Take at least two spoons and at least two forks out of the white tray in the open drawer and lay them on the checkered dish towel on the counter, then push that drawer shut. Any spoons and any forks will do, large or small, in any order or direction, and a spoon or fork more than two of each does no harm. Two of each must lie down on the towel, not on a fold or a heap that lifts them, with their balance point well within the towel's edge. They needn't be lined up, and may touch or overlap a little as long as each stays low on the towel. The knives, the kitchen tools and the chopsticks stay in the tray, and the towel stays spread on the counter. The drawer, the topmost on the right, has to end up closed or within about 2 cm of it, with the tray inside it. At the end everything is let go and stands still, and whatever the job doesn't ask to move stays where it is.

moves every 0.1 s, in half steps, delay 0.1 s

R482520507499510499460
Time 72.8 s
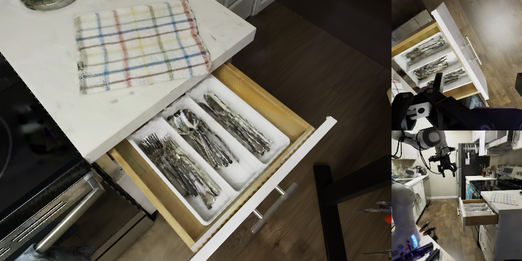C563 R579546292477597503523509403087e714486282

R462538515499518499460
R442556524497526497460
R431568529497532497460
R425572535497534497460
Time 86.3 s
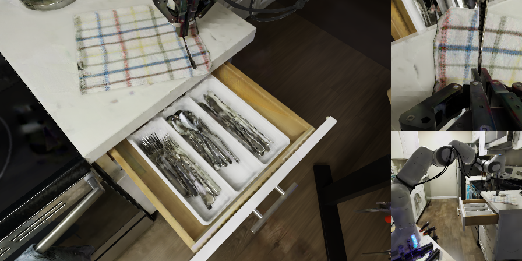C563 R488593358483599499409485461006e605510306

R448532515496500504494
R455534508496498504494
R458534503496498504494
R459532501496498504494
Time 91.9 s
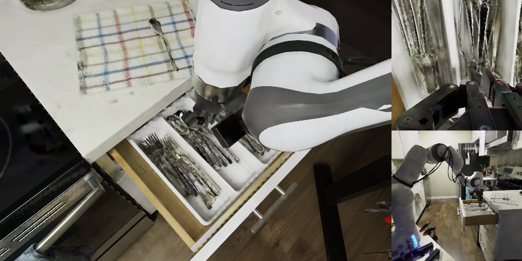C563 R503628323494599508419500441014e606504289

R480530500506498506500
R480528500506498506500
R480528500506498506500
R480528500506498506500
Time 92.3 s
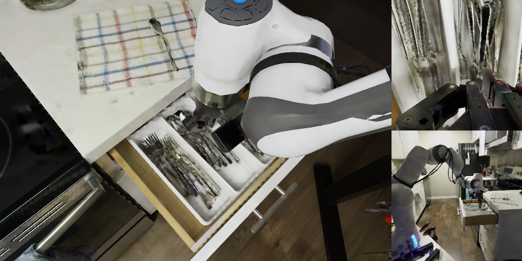C563 R503631323494599509419500441014e604505289

R480528497506498506500
R480524497504498504500
R480518497504498504500
R479512498504498504500
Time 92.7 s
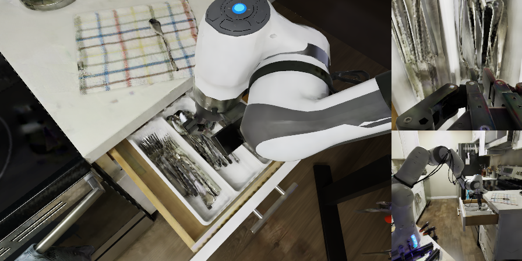C563 R503634323494599509419501441014e603506289

R477508497506498506500
R476506498506498506500
R477506497506498506500
R482506498504498504500
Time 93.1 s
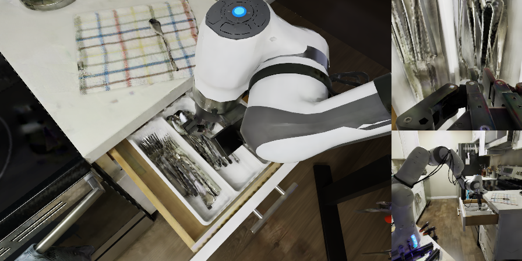C563 R502635323493599510420501441014e603507289

R486506500
R490504501
R491500503
R494498500
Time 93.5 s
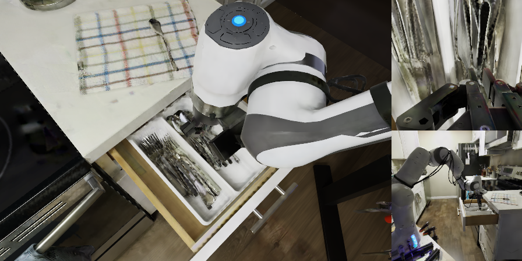C563 R501636322492599511420500440014e602508289

hold
hold
hold
hold
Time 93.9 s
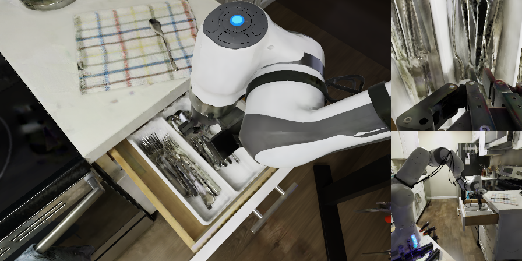C563 R500636322491599512420500440014e602508289

hold
R501512499499502499500
R500522497499504499500
R499528496499506499500
R496526496499506499500
R494522497
R493518499
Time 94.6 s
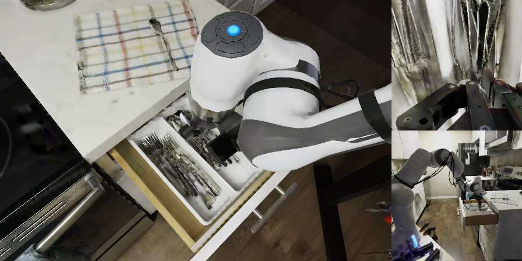C563 R500639322493599512419501442014e601510289

R493518499
R496512499
R496512499
R496510499
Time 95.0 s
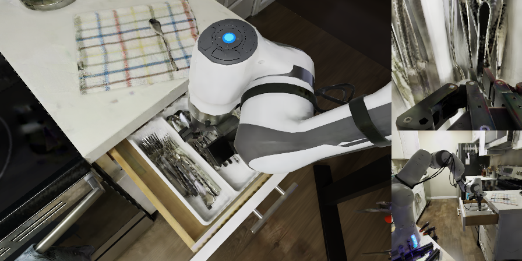C563 R500642322494599512418501443014e600512289

R494508497
R494506497
R494504497
R494502497
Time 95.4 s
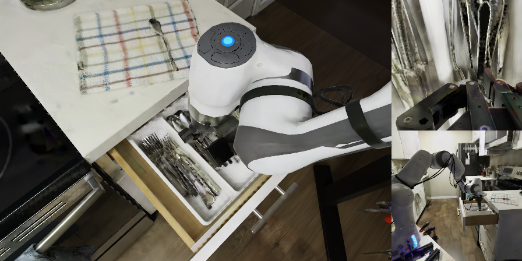C563 R500643322494599512418502443014e599513289

R494500500
R496500499
hold
hold
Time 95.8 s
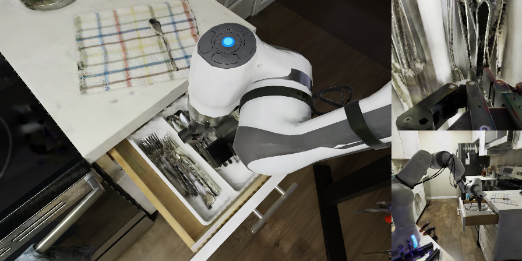C563 R500643322493599512418501442014e599513289

hold
hold
R501500499499500501486
R500500500500500500486
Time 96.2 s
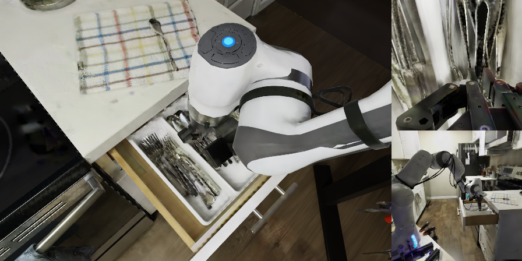C563 R500643322493599511418500443012e599513289

R501500499500500500489
R501500499500498500492
R501500499500498500492
R503500500500498500492
R504480496
R507460493
R524428482
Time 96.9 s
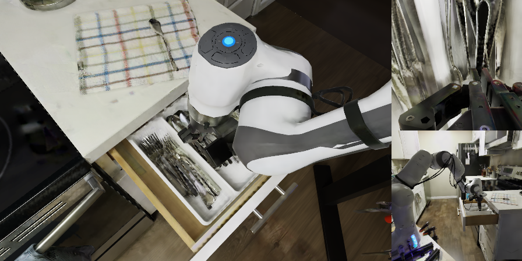C563 R499643322492599511418500443008e600512289

R538400471
R564392476
R585396486
R599408503501500493492
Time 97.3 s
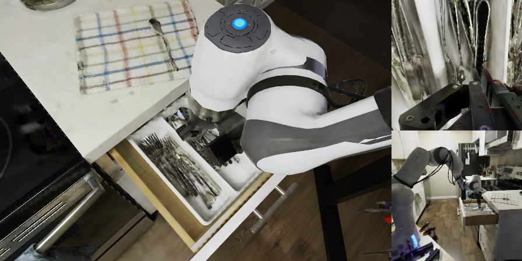C563 R499633319489599511418497442008e603506288

R605420512501500493492
R588442512501500493492
R568462506501498493492
R550478499501498493492
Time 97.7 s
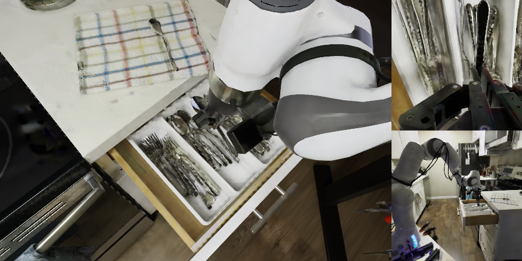C563 R508623320489599510418497443008e611497287

R538486499503498494492
R531488500503498494492
R527488502503498494492
R523486503503498494492
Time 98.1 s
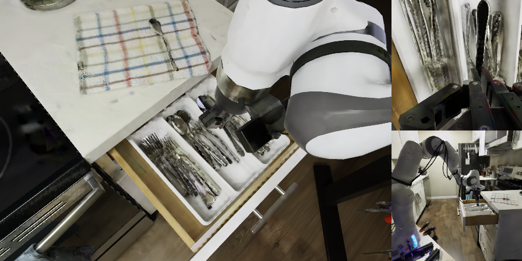C563 R511622320491599510418498443008e613495287

R517486503
R510490501
R506496500
hold
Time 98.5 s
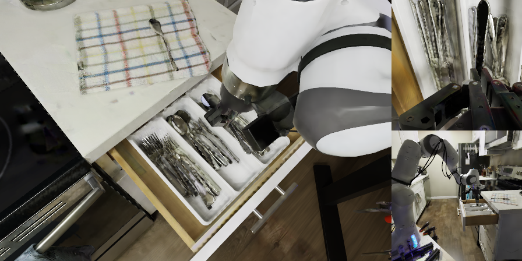C563 R513620320492599511418500442008e615493286

R497504500
R496504501
R496504501
R496504501
R496504501
R496504501
R496504501
R496504501
R494462497499502504492
R493420493497504506492
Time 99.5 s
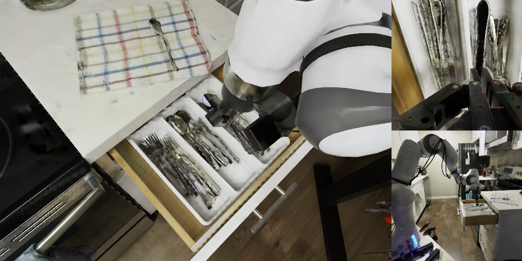C563 R514620320493599511418500443008e616492286

R484378496496506510492
R480348497491506511492
R466362511490508513492
R456392524489508511492
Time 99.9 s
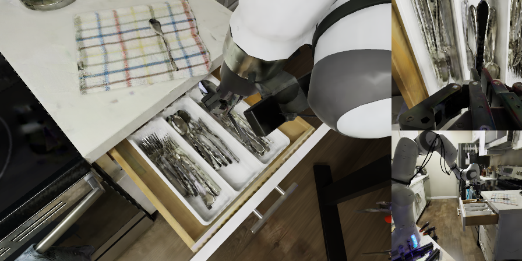C563 R511606321489599511417496445008e620489286

R443436539489506511492
R432472551490504510492
R422496558490502507492
R412508562490500507492
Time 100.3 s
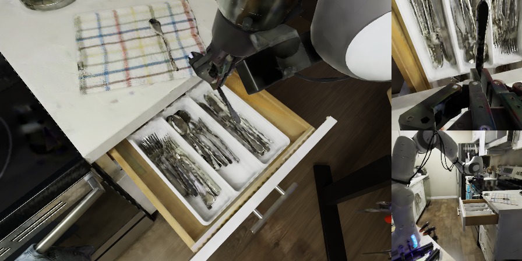C563 R504594326483598508415490449008e622488288

R405512560490500507492
R401512562489500508492
R399510560490500510492
R398508559490500510492
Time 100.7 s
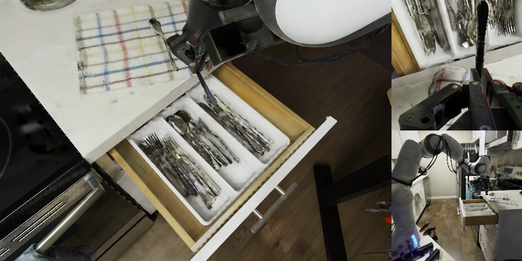C563 R494594336481598507413486452008e614495292

R398506559490500510492
R399506557489498511492
R419506541489498508492
R425510538489498508492
